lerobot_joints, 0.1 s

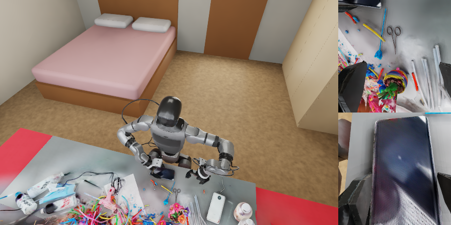R joints -18 -51 53 -35 14 32 30, 125 -13 20, -1 72 -70, 100 0 -1, 71. L joints -11 89 6 -6 -3 -75 -71, 187 192 160, 10 -42 -90, -7 90 -43, 80. Camera 664 195 1141, -67 -20 -71, -28 96 0
{"right_j1.pos": -17.9, "right_j2.pos": -50.9, "right_j3.pos": 53.2, "right_j4.pos": -35.3, "right_j5.pos": 14.4, "right_j6.pos": 32.3, "right_j7.pos": 29.6, "right_grip.pos": 89, "left_j1.pos": -11.1, "left_j2.pos": 89.5, "left_j3.pos": 6.1, "left_j4.pos": -5.8, "left_j5.pos": -3.5, "left_j6.pos": -75.1, "left_j7.pos": -70.9, "left_grip.pos": 100}

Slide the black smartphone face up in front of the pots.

{"right_j1.pos": -17.6, "right_j2.pos": -50.7, "right_j3.pos": 53.9, "right_j4.pos": -33.5, "right_j5.pos": 13.3, "right_j6.pos": 30.9, "right_j7.pos": 29.3, "right_grip.pos": 39, "left_j1.pos": -11.1, "left_j2.pos": 89.5, "left_j3.pos": 6.1, "left_j4.pos": -5.8, "left_j5.pos": -3.5, "left_j6.pos": -75.1, "left_j7.pos": -70.9, "left_grip.pos": 100}
